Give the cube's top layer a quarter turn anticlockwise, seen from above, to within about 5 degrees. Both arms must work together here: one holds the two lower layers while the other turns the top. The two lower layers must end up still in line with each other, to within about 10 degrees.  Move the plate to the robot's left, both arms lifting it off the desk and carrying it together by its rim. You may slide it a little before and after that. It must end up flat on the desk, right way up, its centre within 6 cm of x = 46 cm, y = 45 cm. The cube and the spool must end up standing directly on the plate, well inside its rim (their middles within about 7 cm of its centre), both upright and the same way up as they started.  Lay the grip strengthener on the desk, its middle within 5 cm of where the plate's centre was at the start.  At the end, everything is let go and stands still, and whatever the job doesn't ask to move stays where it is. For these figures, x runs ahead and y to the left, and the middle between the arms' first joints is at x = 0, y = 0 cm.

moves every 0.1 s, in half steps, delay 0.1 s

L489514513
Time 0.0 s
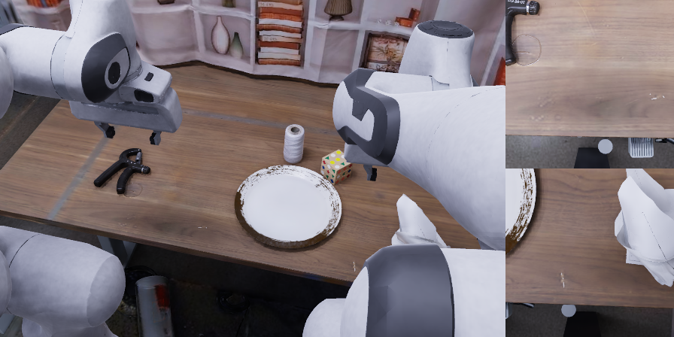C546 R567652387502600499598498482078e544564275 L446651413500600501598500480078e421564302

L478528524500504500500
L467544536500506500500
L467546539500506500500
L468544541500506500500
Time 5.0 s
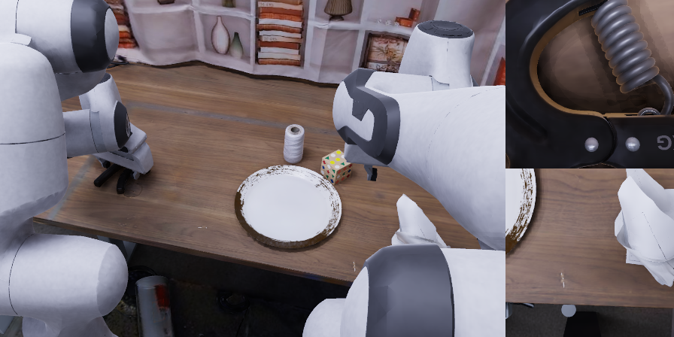C546 R567652387502600499598498482078e544564275 L416723458500600500591500458078e429581390

L500506503
hold
hold
hold
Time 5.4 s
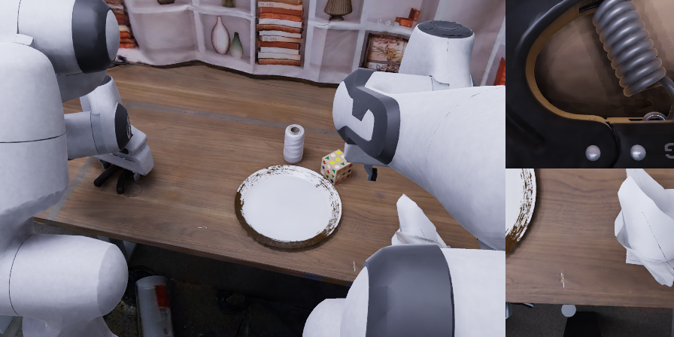C546 R567652387502600499598498482078e544564275 L416723459500600500591500458078e429582391

hold
L500500500500500500495
L500500500500500500495
L500500500500500500495
L500500500500500500495
L500500500500500500495
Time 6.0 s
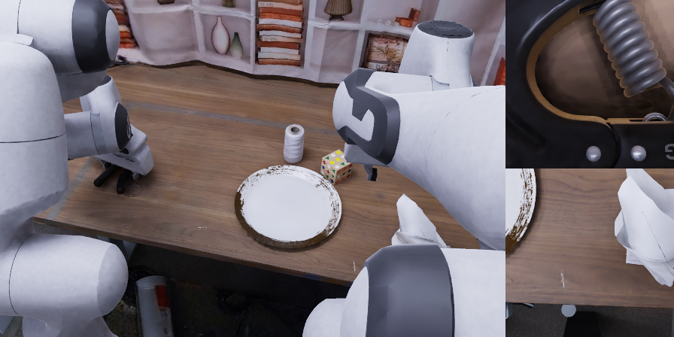C546 R567652387502600499598498482078e544564275 L416723459500600500591500458063e429582391

L500500500500500500495
L500500500500500500495
L500500500500500500495
L500500500500500500495
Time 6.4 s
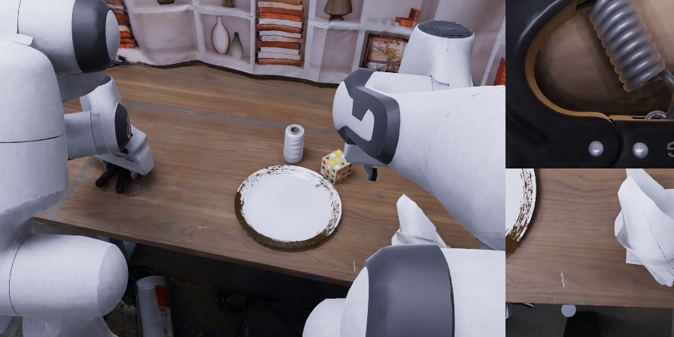C546 R567652387502600499598498482078e544564275 L416723459500600500591500458062e429582391

L500500500500500500495
L500500500500500500495
L500500500500500500495
L500500500500500500495
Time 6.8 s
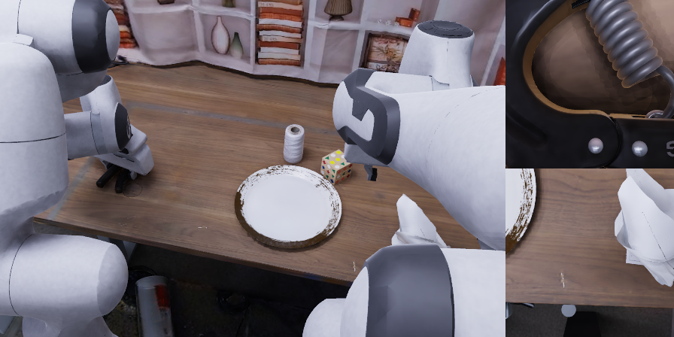C546 R567652387502600499598498482078e544564275 L416723459500600500591500458056e429582391

L500500500500500500495
L500500500500500500495
L500500500500500500495
R499508516500494500500 L502478499500496500507
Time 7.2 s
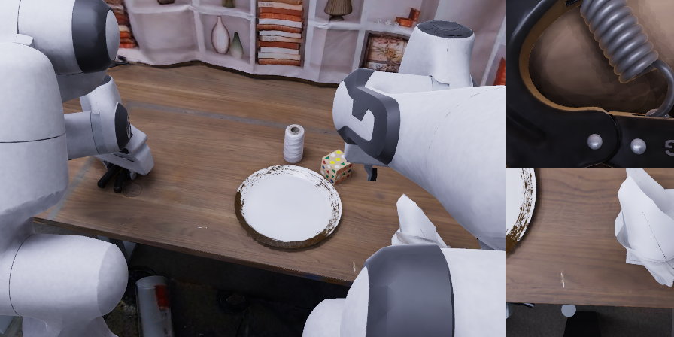C546 R567652387502600499598498482078e544564277 L416723459500600500591500458055e430581390

R498516534500488500500 L503454500500492500500
R496526552500486500500 L522438504500488500500
R497528557500484500500 L540442508500486500500
R498526556500482500500 L559472514498486501500
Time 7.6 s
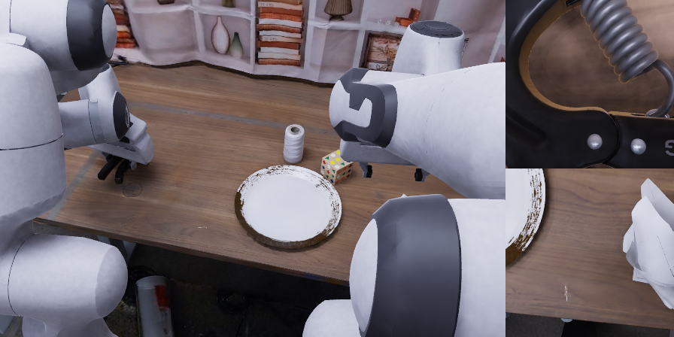C546 R566657395501600499600498492078e546561286 L421713460501600500594500466055e432578386

R497526554500482500500 L562490517498488501500
R498526556500482500500 L563498521498488501500
R497528557500482500500 L564500523498488501500
R498526556500484500500 L565500522498490501500
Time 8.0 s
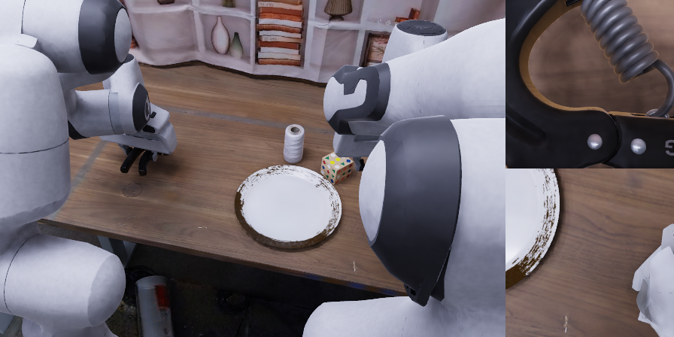C546 R565662406501600499600499506078e549558300 L434712464501600500597499474055e437577385

R498526556501484502500 L565500522501490502500
R498526556501482502500 L563498521501488502500
R497528557500482500500 L563500521500488503500
R497528557500484500500 L564500523498488501500
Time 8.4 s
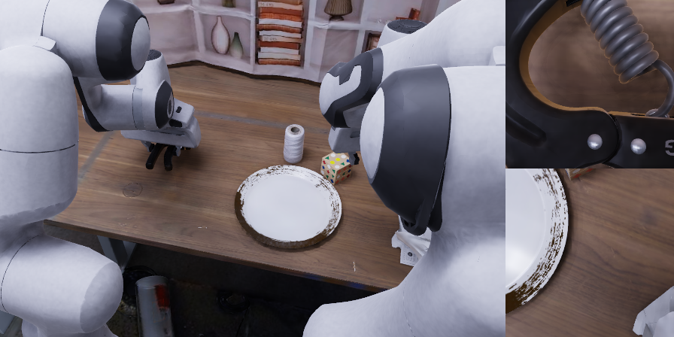C546 R564668417501600500598499519078e551559314 L448712468500600500598500482056e443580386

R497526557500482500500 L565500522498488501500
R497526554500482500500 L564498520500488500500
R496526555500484500500 L565498522500488500500
R495528558501482502500 L565500522500488500500
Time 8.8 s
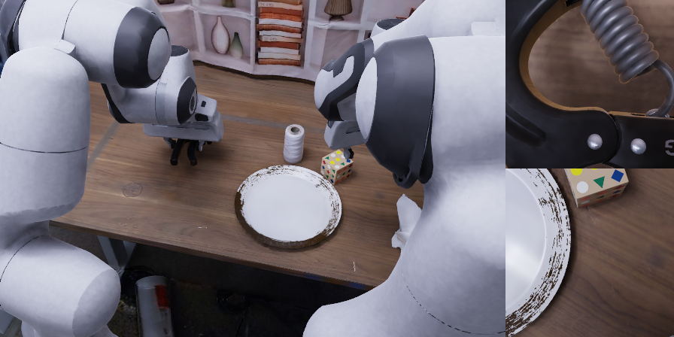C546 R563674428501600500595499531078e553561327 L462712472501600500600499491056e449583387

R497528557501482502500 L565500522498488501500
R497528557498484501500 L565502522500488503500
R497526554500484500500 L563502521500488503500
R499514536500490500500 L536502516501494502500
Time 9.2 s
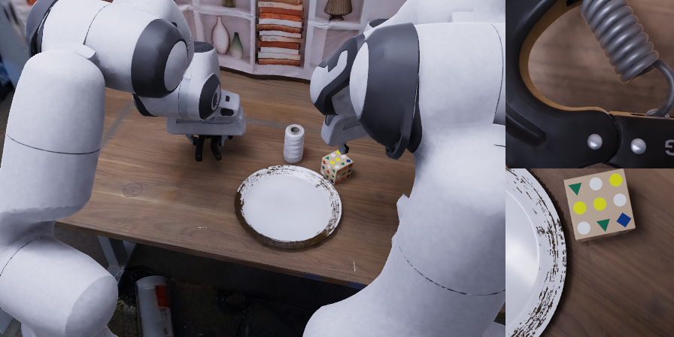C546 R562680439500600500590500543078e554565338 L476713476500600500600500499056e455586389

R500512527500492500500 L523514511500496500500
R497512527500490500500 L516522508500494500500
R498518534500490500500 L525528511
R500514524500492500500 L521520509
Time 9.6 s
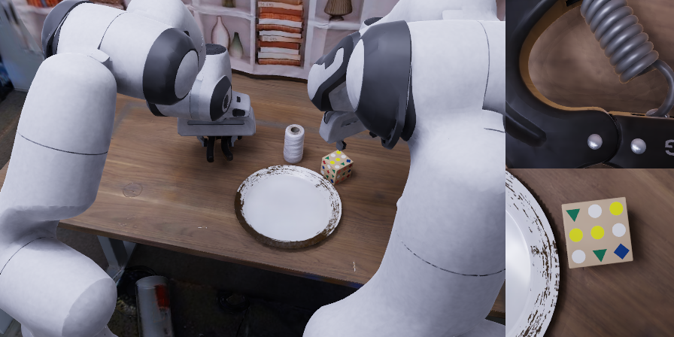C546 R562683445500600500588500548078e554567344 L481717478500600499600500502056e458590391

R503506518 L508514504
R501504514500496500500 L500514503
R499508516500494500500 L501516502
R499508513 L502516503
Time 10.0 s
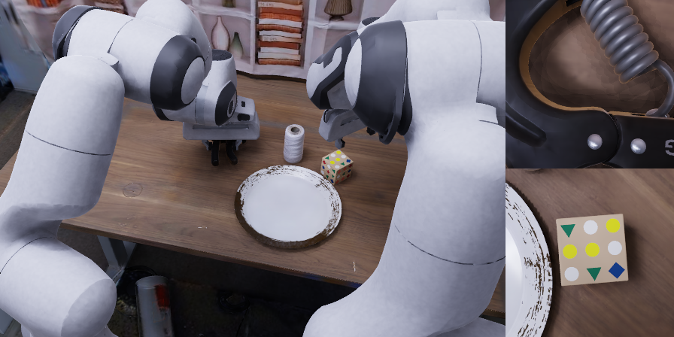C546 R562684448500600500586500551078e554569347 L482721478500600500600500502056e459593392

R501504512500496500500 L502512503
R501504512 L501512504
R501508514500496500500 L501514502
R501506509 L501508502
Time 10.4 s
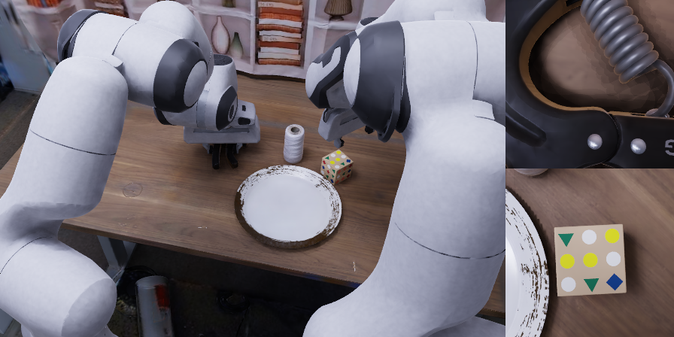C546 R562685450500600500585500553078e555571349 L482723478500600500600500502056e460595393

R501502504
hold
hold
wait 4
R496518508 L501504502500498500523
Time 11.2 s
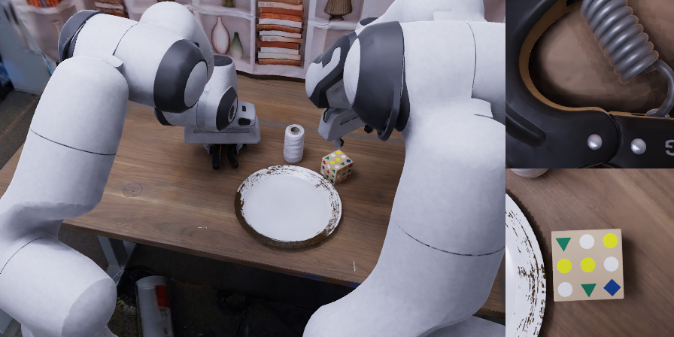C546 R562685450500600500584500554078e555572352 L482723478500600500600500502062e460595394

R489538515500498500500 L501502502500498500523
R483560525 L500478500500500500509
R483566527500498500500 L500450500
R483562527500496500500 L500426493
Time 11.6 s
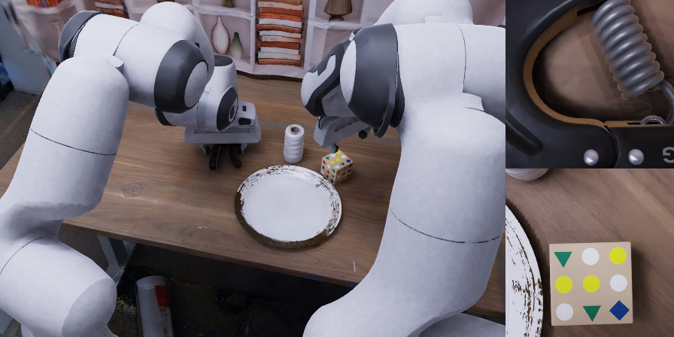C546 R559695454500600500583500555078e555576357 L483720479501600500600499502076e459593392

R484556526 L499428486
R490536517 L501458487
R494532512 L502480486493494498500
R496532508 L501490487489492495500
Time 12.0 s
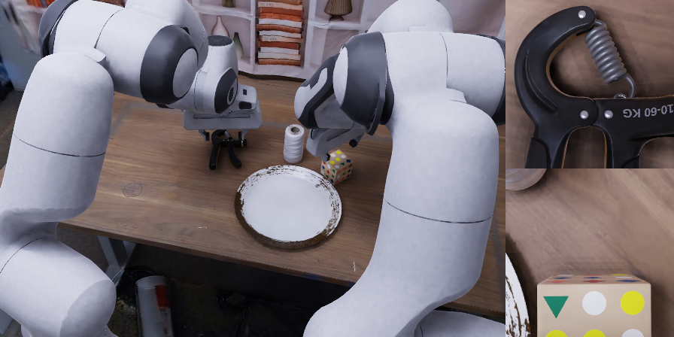C546 R557704457499600500583501556078e555583364 L483710477501600499600499504076e457587388

R496540508499498498500 L503484490487492492500
R496532508 L502482493491494494500
R499518506 L502490493494496495500
R500516503 L502496493495498496500
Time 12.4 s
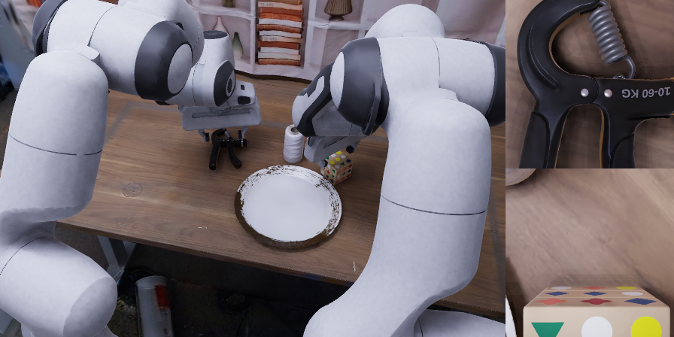C546 R556710459500600499582501557078e555586367 L484708475506600492600495508076e455586388

R500520500 L502494493
R501520502 L499492496496498498500
R501516502 L501492494496496498500
R500514503 L501494494495496496500
